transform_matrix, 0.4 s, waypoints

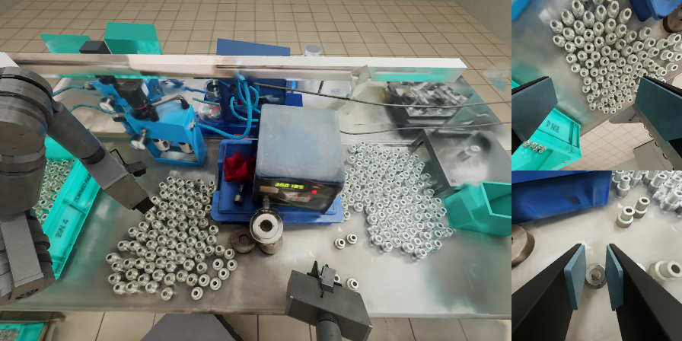R 580 -29 54, 63 27 -72, 41 -91 1, 19. L 388 400 192, 0 -3 -100, -1 -100 3, 82. Camera 416 55 642, 40 35 -85, 67 -74 1
right matrix: 0.657 0.407 0.635 0.580 0.301 -0.914 0.274 -0.029 0.691 0.011 -0.723 0.054; gripper: 0.019
left matrix: 1.000 -0.006 -0.004 0.388 -0.006 -1.000 -0.030 0.400 -0.004 0.030 -1.000 0.192; gripper: 0.082

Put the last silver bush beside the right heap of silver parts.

right matrix: 0.663 0.406 0.629 0.576 0.302 -0.914 0.272 -0.029 0.685 0.010 -0.728 0.038; gripper: 0.037
left matrix: 1.000 -0.005 -0.005 0.388 -0.006 -1.000 -0.029 0.401 -0.005 0.029 -1.000 0.192
